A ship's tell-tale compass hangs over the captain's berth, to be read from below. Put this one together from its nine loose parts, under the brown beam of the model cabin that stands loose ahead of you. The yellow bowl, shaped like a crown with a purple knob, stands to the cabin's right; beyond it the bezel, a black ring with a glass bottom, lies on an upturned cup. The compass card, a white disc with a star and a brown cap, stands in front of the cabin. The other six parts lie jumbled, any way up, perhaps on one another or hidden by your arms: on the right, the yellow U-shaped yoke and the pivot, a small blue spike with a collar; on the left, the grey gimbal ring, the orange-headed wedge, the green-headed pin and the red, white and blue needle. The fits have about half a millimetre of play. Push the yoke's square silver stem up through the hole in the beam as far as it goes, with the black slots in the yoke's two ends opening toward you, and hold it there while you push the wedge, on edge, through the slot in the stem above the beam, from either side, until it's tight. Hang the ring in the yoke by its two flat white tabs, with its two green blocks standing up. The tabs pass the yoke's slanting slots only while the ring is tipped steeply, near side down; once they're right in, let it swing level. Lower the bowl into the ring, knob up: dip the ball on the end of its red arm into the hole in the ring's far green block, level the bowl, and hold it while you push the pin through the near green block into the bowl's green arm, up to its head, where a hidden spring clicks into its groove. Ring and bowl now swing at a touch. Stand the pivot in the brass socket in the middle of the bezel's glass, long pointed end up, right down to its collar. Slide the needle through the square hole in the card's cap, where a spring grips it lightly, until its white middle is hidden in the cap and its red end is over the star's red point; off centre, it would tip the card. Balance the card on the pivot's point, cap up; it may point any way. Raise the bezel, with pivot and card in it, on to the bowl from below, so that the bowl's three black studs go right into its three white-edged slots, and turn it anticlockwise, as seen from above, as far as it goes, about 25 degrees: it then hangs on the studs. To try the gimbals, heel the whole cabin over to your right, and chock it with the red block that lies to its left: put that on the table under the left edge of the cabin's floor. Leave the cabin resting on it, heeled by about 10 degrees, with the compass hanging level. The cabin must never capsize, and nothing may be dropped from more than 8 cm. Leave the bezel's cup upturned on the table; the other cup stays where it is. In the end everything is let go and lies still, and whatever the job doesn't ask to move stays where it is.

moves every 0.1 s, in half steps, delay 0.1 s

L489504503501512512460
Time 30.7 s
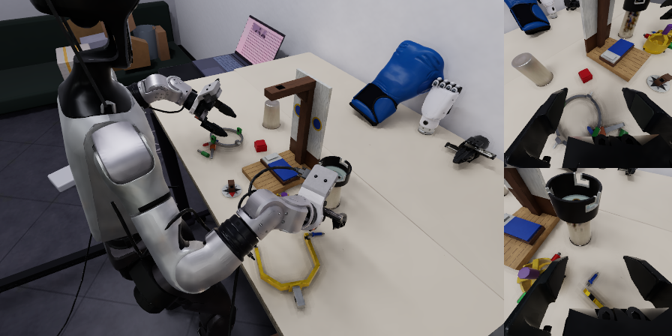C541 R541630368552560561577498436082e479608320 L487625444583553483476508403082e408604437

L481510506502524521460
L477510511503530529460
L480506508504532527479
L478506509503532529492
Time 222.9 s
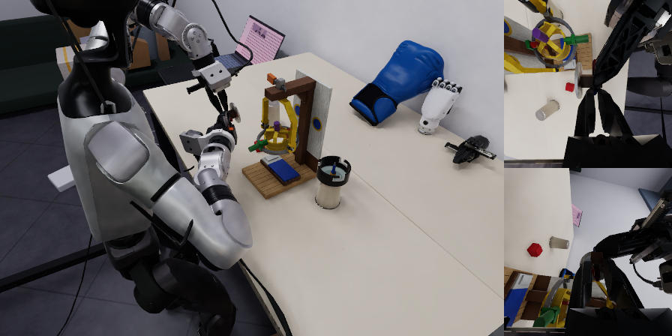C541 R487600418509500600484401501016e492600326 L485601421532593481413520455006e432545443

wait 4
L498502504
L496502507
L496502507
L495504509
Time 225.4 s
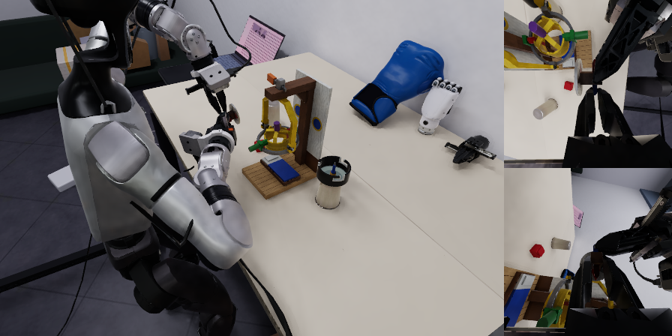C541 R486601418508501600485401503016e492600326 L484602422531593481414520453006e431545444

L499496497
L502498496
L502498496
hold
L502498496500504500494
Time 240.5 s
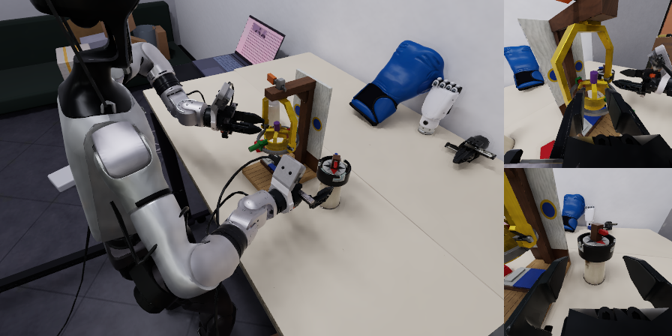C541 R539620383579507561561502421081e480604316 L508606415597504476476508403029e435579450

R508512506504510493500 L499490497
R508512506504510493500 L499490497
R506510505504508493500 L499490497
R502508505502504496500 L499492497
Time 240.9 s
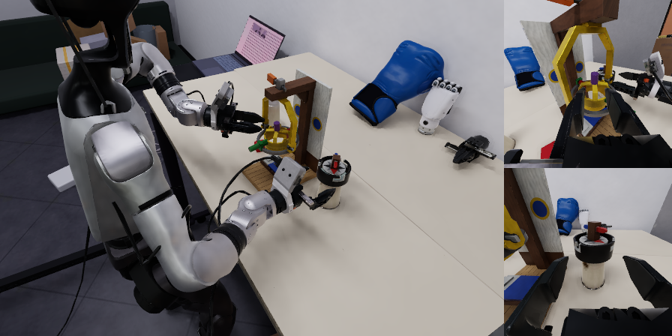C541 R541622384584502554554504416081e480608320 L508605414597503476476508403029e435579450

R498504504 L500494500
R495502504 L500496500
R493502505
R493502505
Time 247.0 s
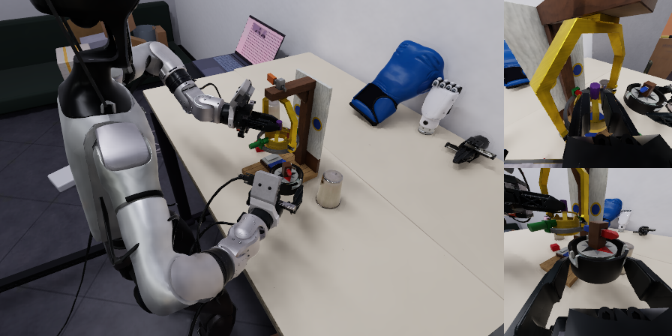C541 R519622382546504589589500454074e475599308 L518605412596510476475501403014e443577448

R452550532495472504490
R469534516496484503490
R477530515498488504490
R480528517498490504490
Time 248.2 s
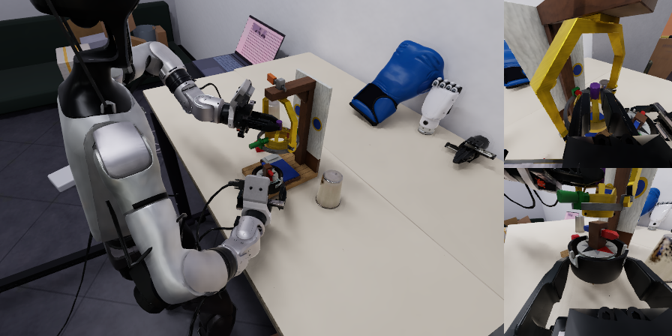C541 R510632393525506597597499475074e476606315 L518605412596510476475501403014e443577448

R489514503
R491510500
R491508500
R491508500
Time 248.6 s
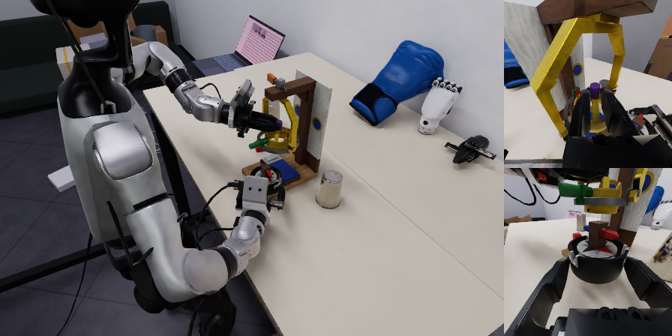C541 R510632393524506597597499476074e476606316 L518605412596510476475501403014e443577448

R491508500
R494508499
R496506498
R498504499
hold
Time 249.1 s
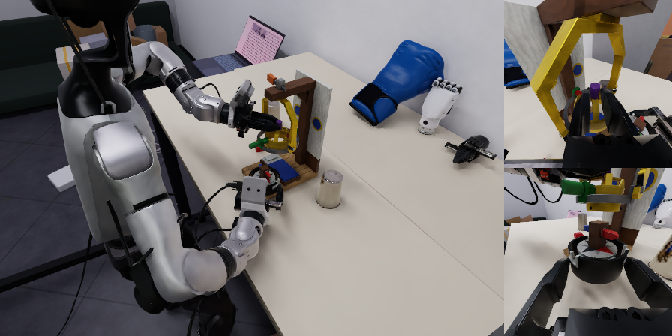C541 R509633393524506597597500476074e476607316 L518605412596510476475501403014e443577448

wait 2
R507500513
R513498527
R519498537499498502490
R519500537
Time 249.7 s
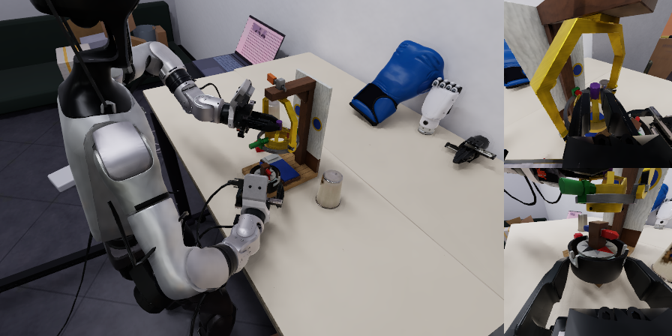C541 R510632397523506597597500477074e477608318 L518605412596510476475501403014e443577448

R521502538
R522502536
R522500536
R521500538
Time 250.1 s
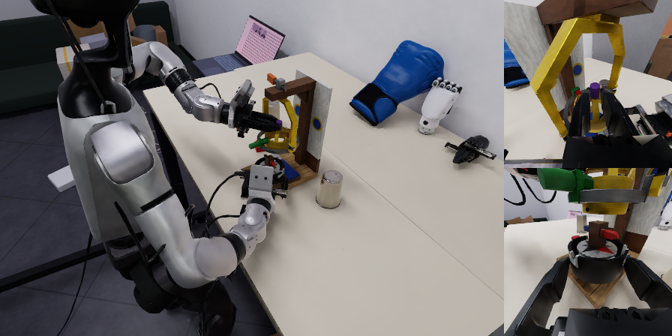C541 R513633403522506597597500477074e480609323 L518605412596510476475501403014e443577448

R521500538
R522500536
R521500533
R520498531
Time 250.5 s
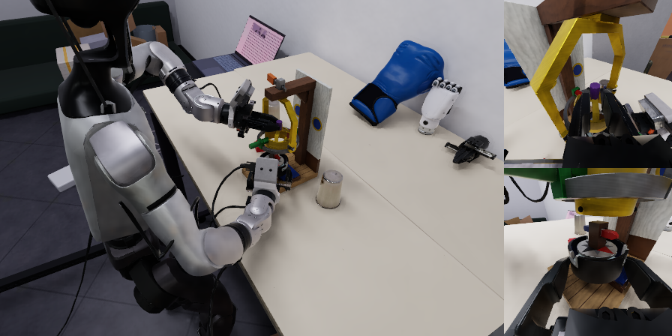C541 R516633410523507597597500477074e482610329 L518605412596510476475501403014e443577448

R514492521
R509486509503502499490
R504476505
R504464505508500497490
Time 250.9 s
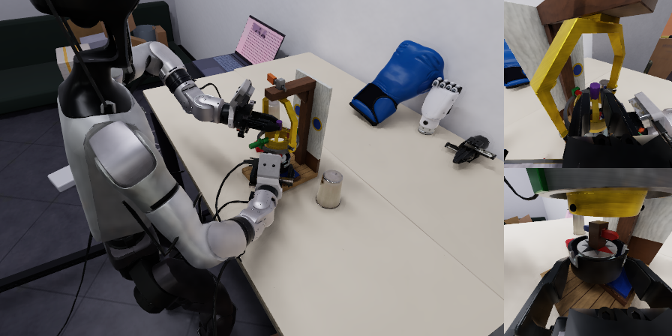C541 R517632413523507597597500477074e483610332 L518605412596510476475501403014e443577448

R505462503507500499490
R505462503509500500490
R505470503507502499490
R505480503
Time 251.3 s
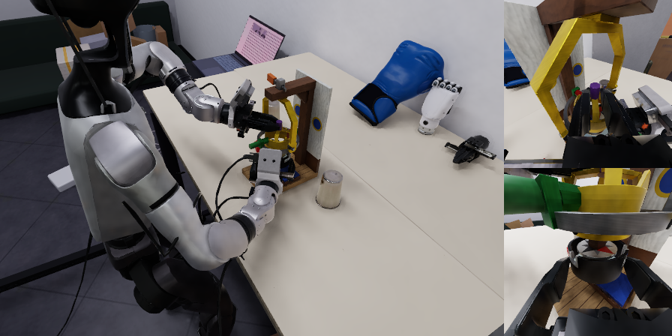C541 R517628413522504597597501478074e484610331 L518605412596510476475501403014e443577448

R506488501
R504492500
R504492500
R504490500
R504492502
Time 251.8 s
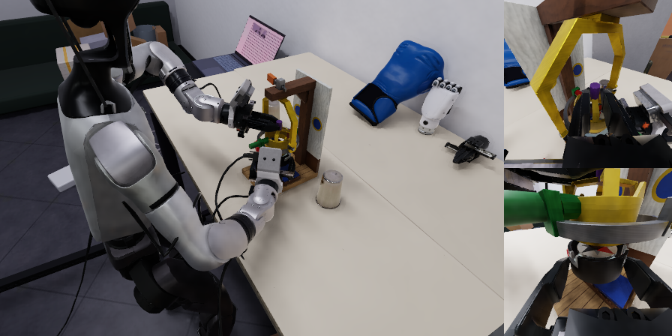C541 R517627413523503597597501477074e484610331 L518605412596510476475501403014e443577448

R504494502
R504496502
hold
hold
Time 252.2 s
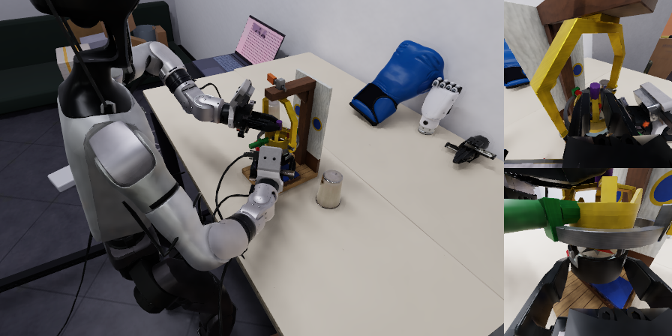C541 R518627413523502597597501477074e484609330 L518605412596510476475501403014e443577448

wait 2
R500496500
R501492498
R498490499
R498490499
R498492499
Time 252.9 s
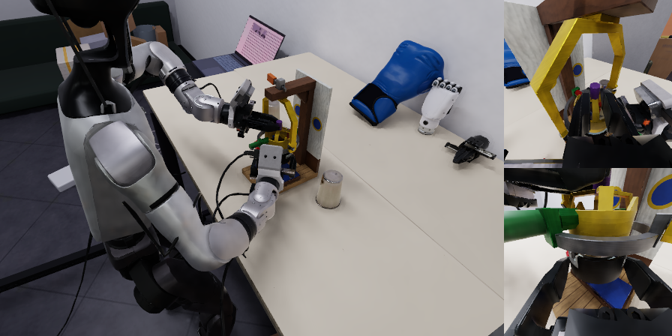C541 R518625413523502597597501477074e484609330 L518605412596510476475501403014e443577448

R500494500
R500494500
R500494500
R501490498
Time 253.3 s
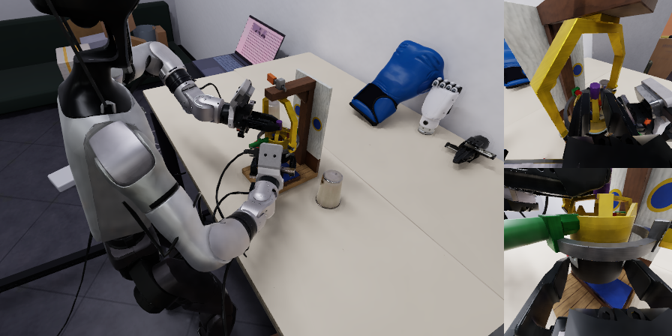C541 R518624413523503597597501477074e485609329 L518605412596510476475501403014e443577448

R501488498
R500486500
R500486500
R500486500
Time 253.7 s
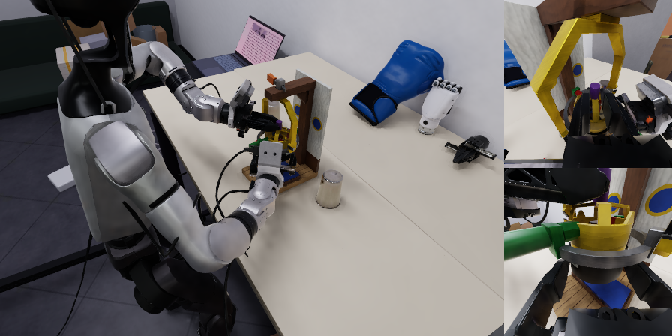C541 R518623413523503597597501477074e485608329 L518605412596510476475500403014e443577448

R500486500
R500486500
R500486500
R500490500
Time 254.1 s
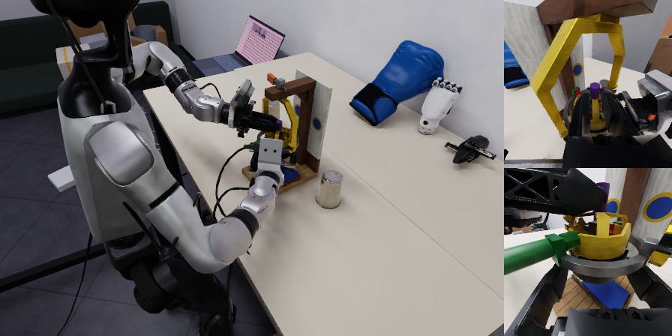C541 R518621413523503597597501477074e485607328 L518605412596510476475500403014e443577448

R500494500
R500496500
R501496498
R501496498
R500496500
R500496500
R501496498
hold
R500496500
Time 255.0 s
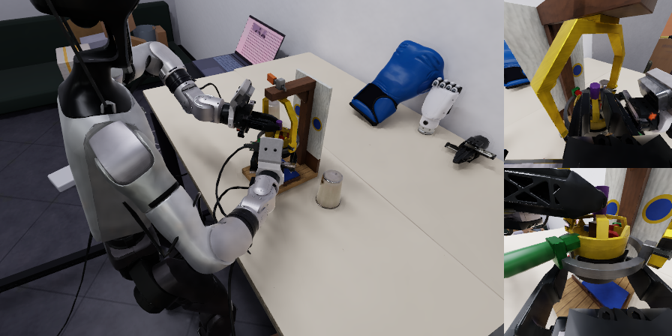C541 R518621413523503597597501477074e486607328 L518605412596510475475500403014e443577448

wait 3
R500498500500496500490
R500498500500492500490
R502498501500486500490
R502498501501484498490
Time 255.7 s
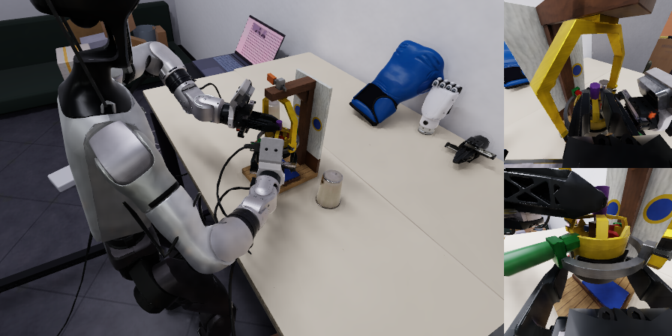C541 R518621412521503598598501479074e486607328 L518605412596510475475500403014e443577448

R502498501501480498490
R500498500502478501490
R501498503502476501490
R501498503502474501490
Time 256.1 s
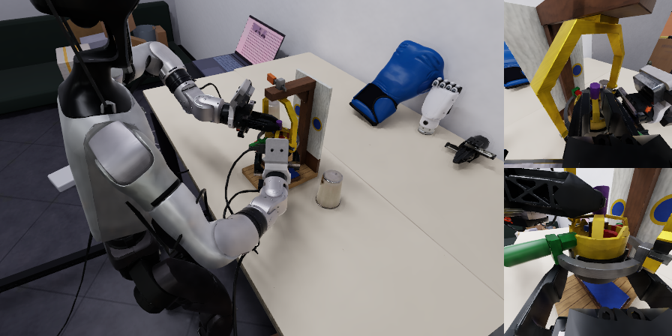C541 R518621412509503600600501491074e488605329 L518605412596510475475500403014e443577448

R502498501500474500490
R500498500500474500490
R500498500502474501490
R502498501502476501490
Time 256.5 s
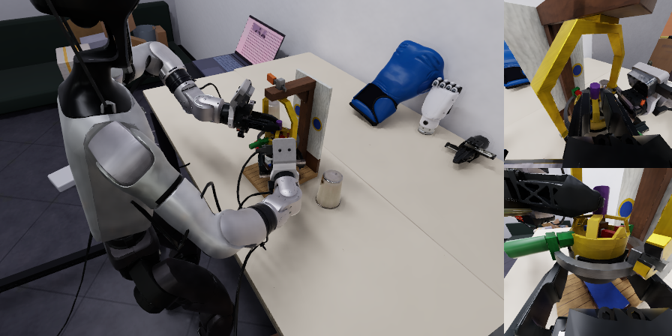C541 R518621413493504600600500507074e491604334 L518605412596510475475500403014e443577448

R500498500502478501490
R500498500500480500490
R500498500502484501490
R502498501502486501490
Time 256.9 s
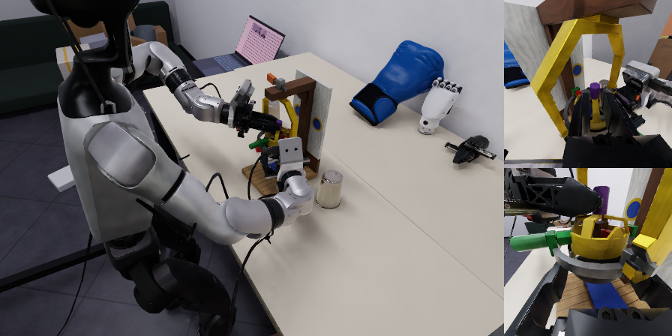C541 R517621412480503598598500520074e492603340 L518605412596510475475500403014e443577448

R502498501502492501490
hold
hold
R500496500
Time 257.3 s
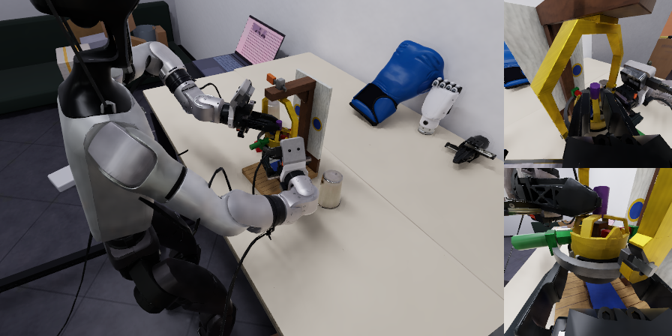C541 R517621412476503597597500524074e493603343 L518605412596510475475500403014e443577448

R501496503
R499496502
hold
hold
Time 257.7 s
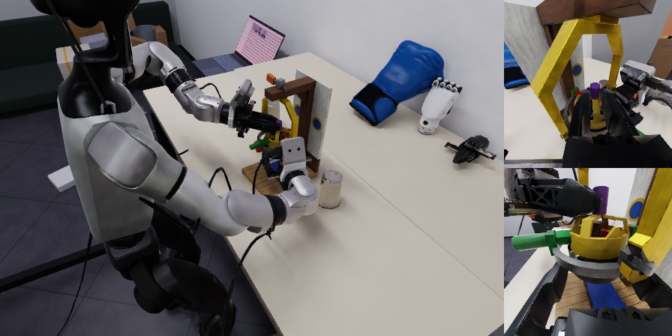C541 R517621412476502597597501524074e493603343 L518605412596510475475500403014e443577448

hold
R500500500 L500500500500500500516
R500502500 L500500500500500500516
R502504501 L500500500500500500512
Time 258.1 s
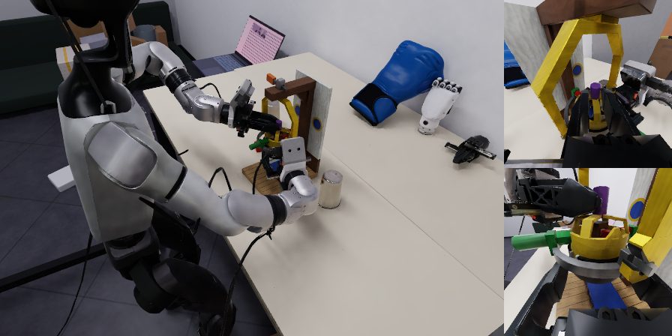C541 R517621412475502597597501525074e493603343 L518604412596510475475500403022e443577448

R502506501498502499490
R503506499498502499514 L485500503
R501506498497502501509 L468498506
R500506500497502501508 L455498509
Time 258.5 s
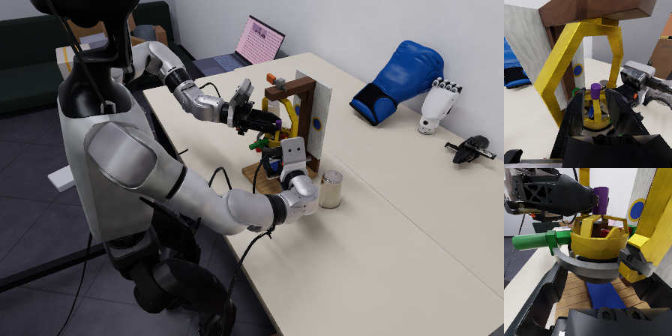C541 R518619413475501597597499525080e493603343 L517603413597509476476501403029e441576449

R496514498 L450504506
R501516480 L447510502
R505516464 L446510500497504505500
R510514454 L453522500496500512522
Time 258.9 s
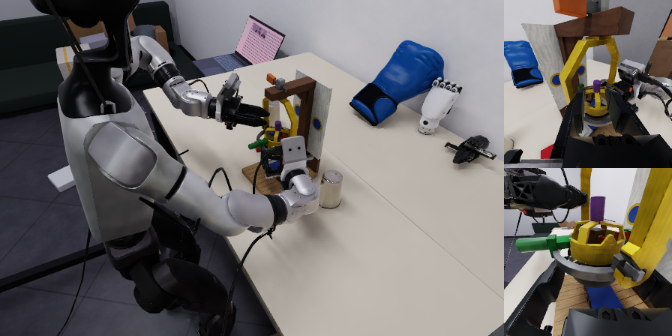C541 R518619412475501597597499525081e493602342 L510601416597508477476502403029e435574450

R512516450 L459534501497494519522
R510518449495500504500 L460554509498488530512
R511520447495502504500 L457570518498484539500
R507516443491506491460 L459578528497480546500
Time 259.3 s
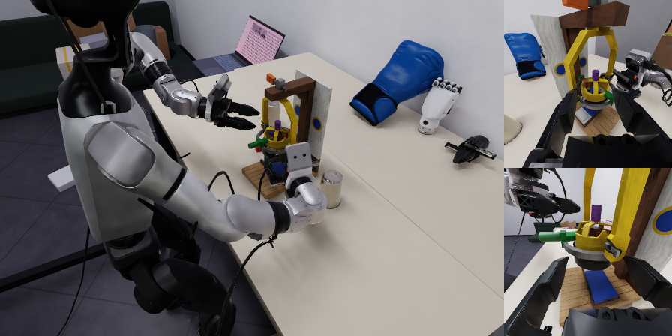C541 R520618403474500597597497526082e493602337 L503606418597519483482499402050e431572451

R500510439488508476460 L463576533497478546500
R492500449487508464471 L472574537497478546500
R486496466490504463489 L481570542498478544500
R490492472490506461500 L489570548498478544500
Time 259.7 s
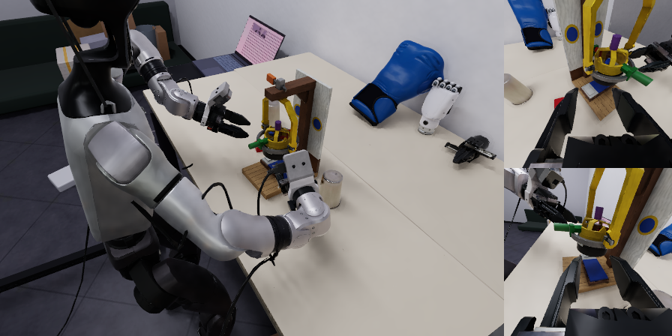C541 R520616394480509598595480522039e492599327 L499617425591542495497495400050e430571451

R495490475493508461500 L495572554497478546500
R498488479493508461500 L503570555497478546500
R500486482495508461500 L510568559498478544500e530512495
R503496486495506475500 L508546542499484529500e517518497
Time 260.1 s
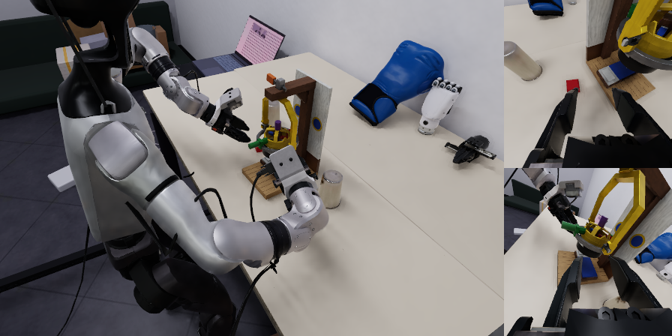C541 R520612391485514598589459519039e491596321 L500627433579561505509496400050e433570451

R504496488496508478500 L514540543498484526500
R505492489497510476500 L518548548498484530500
R504494488497508476500 L518546548498486530500
R504488493498508472500 L510524532498490517500
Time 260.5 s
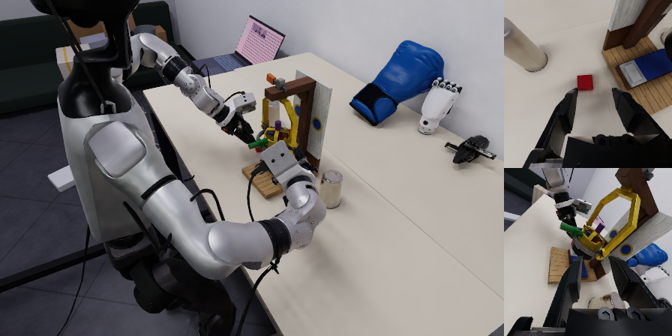C541 R520608390489515598581444517039e490593317 L504633441568572511518499402050e438573450

R506484492499510466500 L494516512497496510500
R505478494499510462500 L491512500
R504476497500510460500 L492512498e488524501
R502472501500508460500 L489514499e487528503
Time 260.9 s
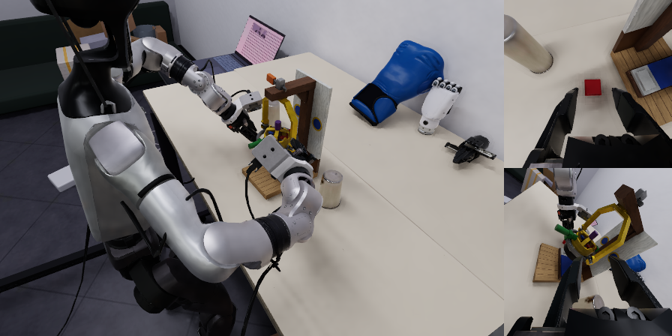C541 R519602391495513599568428513039e490591315 L505635443565575513521499402050e440575449

R500472504501508458500 L495508502
R501472507503508459500
R501472507503510459500
R499470511503508459500
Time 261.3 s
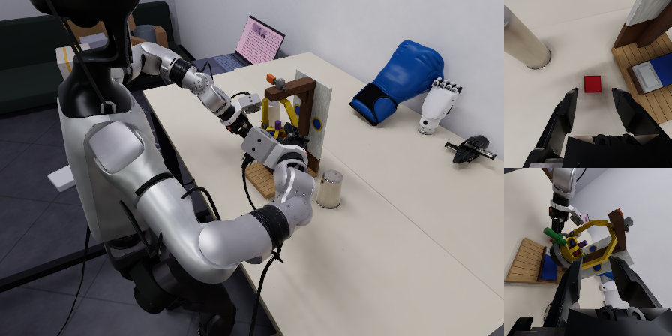C541 R517593394499508600544411508039e489588313 L504636443563576512521498402050e438578449

R498470513503508459500 Le491522500
R497472514504506462500 Le489526499
R497476514505506464500
R501482512504506471500 L501496503
